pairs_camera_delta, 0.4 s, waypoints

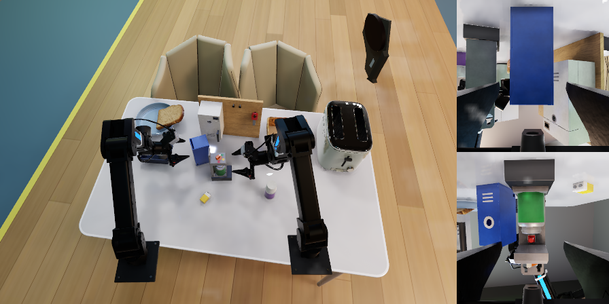R 26 45 1140, -94 17 28, -1 84 -54, 83. L -192 -14 1181, 86 1 51, -30 -80 52, 83. Camera 1101, -3 -53 -84

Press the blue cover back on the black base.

R: position x=+1 y=-9 z=-12 rotation rx=+0.5 ry=-1.6 rz=+0.4 grip=+1 | L: position x=+8 y=-2 z=-3 rotation rx=+0.9 ry=+1.0 rz=-1.2 grip=+1
